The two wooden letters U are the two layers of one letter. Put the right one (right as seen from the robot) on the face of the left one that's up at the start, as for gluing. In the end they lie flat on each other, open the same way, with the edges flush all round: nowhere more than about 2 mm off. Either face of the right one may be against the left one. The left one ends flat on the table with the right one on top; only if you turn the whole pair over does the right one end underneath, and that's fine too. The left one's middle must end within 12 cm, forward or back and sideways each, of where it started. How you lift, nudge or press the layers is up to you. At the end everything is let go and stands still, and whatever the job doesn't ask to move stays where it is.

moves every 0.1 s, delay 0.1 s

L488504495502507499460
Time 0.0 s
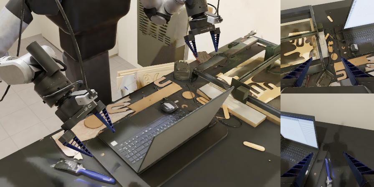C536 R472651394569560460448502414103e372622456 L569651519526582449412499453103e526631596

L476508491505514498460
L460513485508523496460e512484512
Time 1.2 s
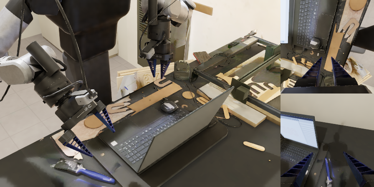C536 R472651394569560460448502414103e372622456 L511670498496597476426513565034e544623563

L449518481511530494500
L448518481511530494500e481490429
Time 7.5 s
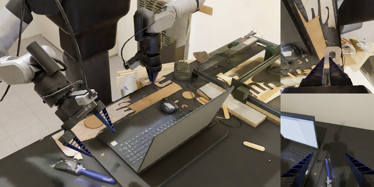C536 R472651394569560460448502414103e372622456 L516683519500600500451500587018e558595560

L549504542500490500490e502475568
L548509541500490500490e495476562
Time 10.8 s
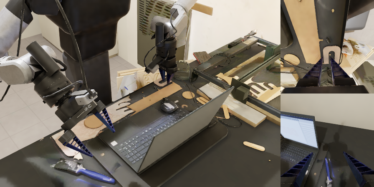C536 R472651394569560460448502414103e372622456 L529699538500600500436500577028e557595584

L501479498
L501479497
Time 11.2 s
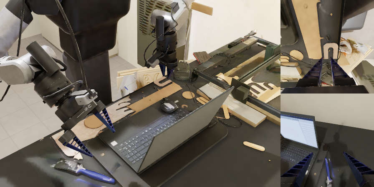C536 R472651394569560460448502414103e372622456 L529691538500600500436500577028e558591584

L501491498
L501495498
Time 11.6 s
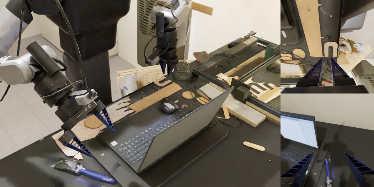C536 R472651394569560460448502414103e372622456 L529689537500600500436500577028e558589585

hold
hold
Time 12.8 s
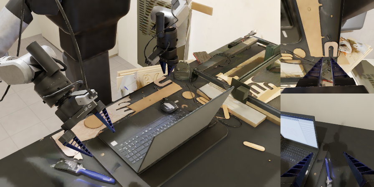C536 R472651394569560460448502414103e372622456 L529689537500600500436500577028e558589585

done
